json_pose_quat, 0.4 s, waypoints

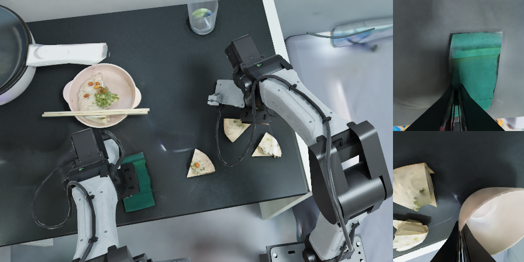R 348 -112 56, 12 -13 -98, 95 -29 15, 4. L 214 216 26, 13 -9 -99, 13 -99 10, 8. Camera 28 70 1004, 28 -4 -96, -13 -99 0
{"right": {"position": [0.348, -0.112, 0.056], "rotation": [0.088, 0.802, 0.591, 0.011], "gripper": 0.004}, "left": {"position": [0.214, 0.216, 0.026], "rotation": [0.048, 0.995, 0.068, 0.063], "gripper": 0.008}}

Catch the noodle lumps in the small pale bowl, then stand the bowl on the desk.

{"right": {"position": [0.272, -0.084, 0.109], "rotation": [0.104, 0.771, 0.623, 0.076], "gripper": 0.000}, "left": {"position": [0.235, 0.207, 0.111], "rotation": [0.033, 0.994, -0.055, 0.094], "gripper": 0.000}}
